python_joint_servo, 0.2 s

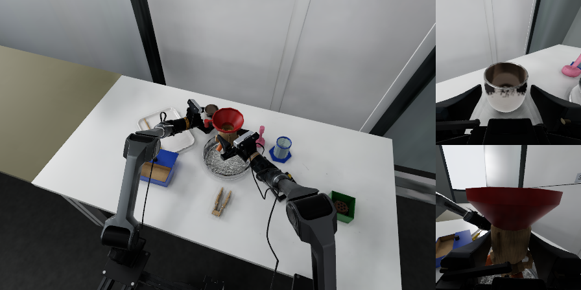R joints 35 128 -78 -31 -52 22, 451 107 183, 56 83 1, 83 -56 0, 64. L joints 10 152 -103 69 -48 -44, 629 245 34, 77 -57 -30, -59 -80 -1, 98. Camera -109 -50 928, 55 19 -82, 33 -95 -1
right.servo_j([0.603, 2.242, -1.364, -0.535, -0.900, 0.376])
right.gripper.move(0.064)
left.servo_j([0.168, 2.647, -1.806, 1.206, -0.833, -0.777])
left.gripper.move(0.098)

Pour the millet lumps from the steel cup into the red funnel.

right.servo_j([0.605, 2.237, -1.364, -0.534, -0.895, 0.383])
right.gripper.move(0.052)
left.servo_j([0.173, 2.646, -1.808, 1.188, -0.855, -0.765])
left.gripper.move(0.100)
